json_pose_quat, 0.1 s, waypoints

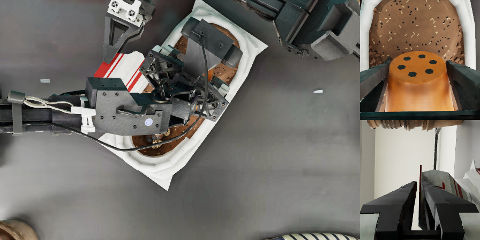R 126 126 129, -89 46 1, 1 4 -100, 1. L 102 -29 111, 40 -29 -87, -56 -83 1, 57. Camera 3 0 868, 1 0 -100, 1 -100 0
{"right": {"position": [0.126, 0.126, 0.129], "rotation": [0.614, -0.592, -0.380, 0.357], "gripper": 0.001}, "left": {"position": [0.102, -0.029, 0.111], "rotation": [0.080, 0.924, -0.284, 0.243], "gripper": 0.057}}

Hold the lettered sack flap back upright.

{"right": {"position": [0.124, 0.126, 0.123], "rotation": [0.609, -0.593, -0.389, 0.354], "gripper": 0.000}, "left": {"position": [0.087, -0.019, 0.076], "rotation": [0.051, 0.935, -0.296, 0.187], "gripper": 0.016}}
